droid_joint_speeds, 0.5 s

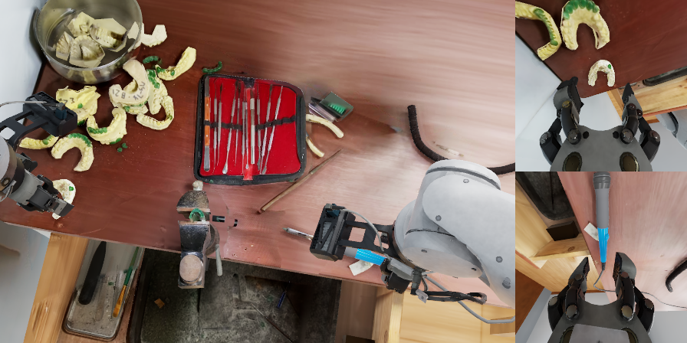R joints 32 -54 -41 -102 2 -21 61, 393 -180 38, -1 0 -100, 99 -16 -1, 44. L joints -6 -21 12 -103 0 11 -69, 398 341 42, 9 -3 -99, -38 -93 0, 75. Camera 237 -12 778, 33 6 -94, 18 -98 0

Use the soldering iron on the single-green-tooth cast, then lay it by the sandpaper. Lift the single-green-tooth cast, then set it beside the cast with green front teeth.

[0.17, 0.08, 0.15, -0.05, 0.19, -0.07, 0.25, 0.54, -0.19, 0.06, -0.11, -0.06, -0.07, 0.00, -0.27, 0.37]
